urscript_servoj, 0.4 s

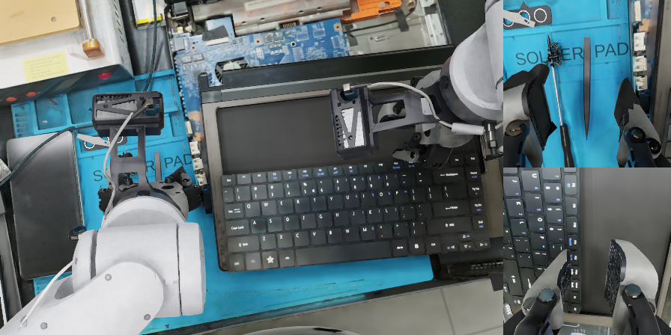R joints -24 -37 12 -98 -22 -39 66, 362 -179 82, -9 31 -95, 99 -9 -13, 28. L joints 62 -64 -35 -111 74 50 -79, 372 101 62, 45 1 -89, -11 -99 -7, 49. Camera 239 13 896, 15 -3 -99, -18 -98 0
servoj([-0.4152, -0.6384, 0.2101, -1.7108, -0.3806, -0.6779, 1.1453]) # right
rq_move(196) # right
servoj([1.0887, -1.1165, -0.6087, -1.9301, 1.2897, 0.8766, -1.3829]) # left
rq_move(152) # left

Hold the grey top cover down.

servoj([-0.4082, -0.4143, 0.3000, -1.9402, -0.3348, -0.5973, 1.0352]) # right
rq_move(54) # right
servoj([1.2086, -1.1072, -0.6808, -2.0740, 1.4539, 0.8407, -1.3160]) # left
rq_move(11) # left
